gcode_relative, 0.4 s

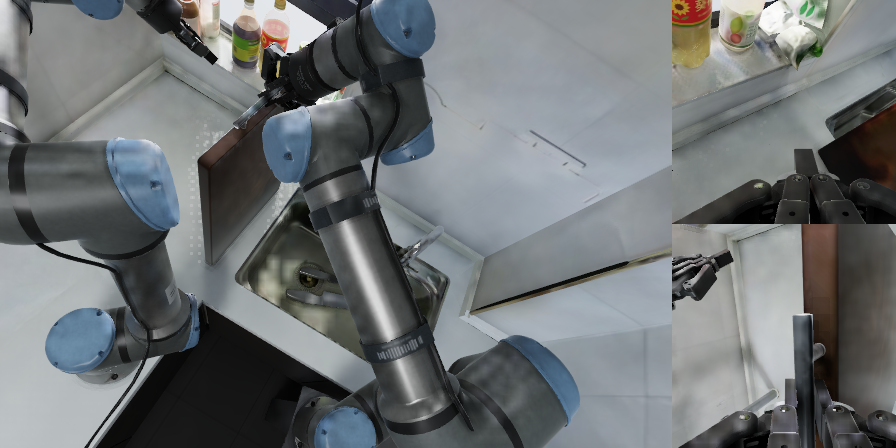R 461 134 717, 14 52 -84, -23 -81 -54, 13. L 645 340 553, 30 -62 -72, -64 -69 33, 0. Camera 4 0 1210, 48 -11 -87, 31 -91 28

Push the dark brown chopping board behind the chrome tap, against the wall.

T1 G91 G1 X17.0 Y8.3 Z0.1 A0.1 B0.3 C-7.2 S0.0
T2 G91 G1 X16.4 Y0.2 Z-26.0 A-0.5 B-7.9 C-3.9 S0.0
